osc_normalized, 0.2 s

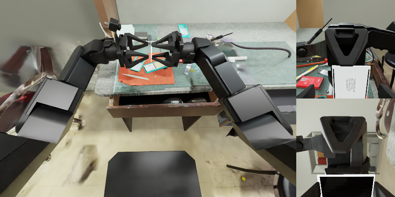R 577 -5 135, 0 100 1, 1 1 -100, 52. L 576 28 141, 1 -100 1, -100 -1 0, 65. Base. Camera 216 22 429, 49 0 -87, -2 -100 0

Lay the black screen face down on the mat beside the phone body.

[0.000, 0.000, 0.000, 0.000, 0.000, 0.000, 0.05, 0.009, -0.003, 0.001, 0.002, 0.003, 0.011, -0.33, 0.000, 0.000, 0.000]
